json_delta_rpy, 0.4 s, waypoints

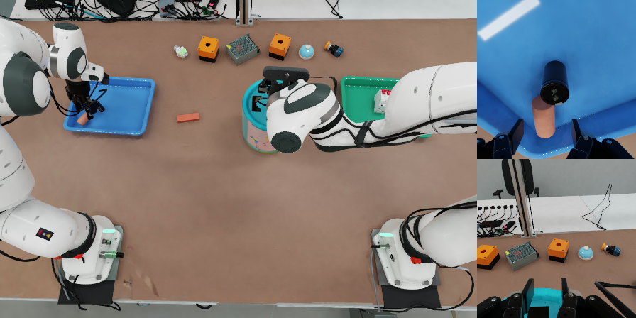R 482 -109 253, 88 -6 -47, -7 -100 -1, 38. L 469 642 44, -36 24 -90, -57 -82 1, 63. Camera -98 3 1024, 36 2 -93, 1 -100 -2

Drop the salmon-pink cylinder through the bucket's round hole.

{"right": {"position": {"x": -14.1, "y": -91.5, "z": 14.6}, "rotation": {"roll": 0.1, "pitch": 11.5, "yaw": -5.3}}, "left": {"position": {"x": 5.9, "y": 3.9, "z": -21.7}, "rotation": {"roll": 0.2, "pitch": -0.5, "yaw": 0.5}}}
